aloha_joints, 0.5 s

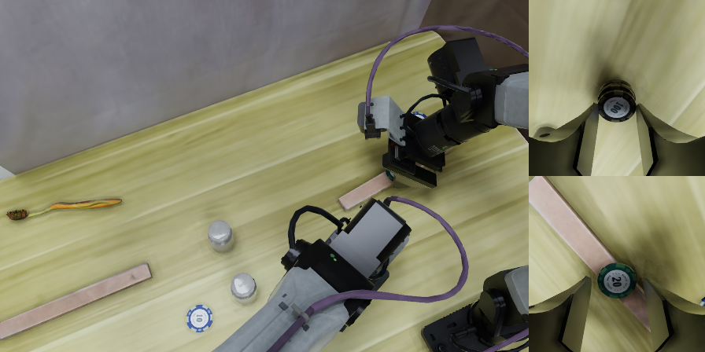R joints -12 90 47 -37 -27 -67, 273 -266 27, 25 42 -87, 85 -53 -1, 55. L joints -67 100 61 -33 0 0, 131 -52 36, 12 -30 -95, -92 -38 0, 39. Camera 56 80 702, 40 -18 -90, -41 -91 0
[-1.172, 1.737, 1.064, -0.569, 0.000, 0.004, 0.45, -0.207, 1.573, 0.818, -0.639, -0.479, -1.173, 0.63]

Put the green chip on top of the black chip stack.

[-1.172, 1.718, 1.094, -0.619, 0.000, 0.004, 0.69, -0.207, 1.573, 0.818, -0.638, -0.479, -1.174, 0.30]
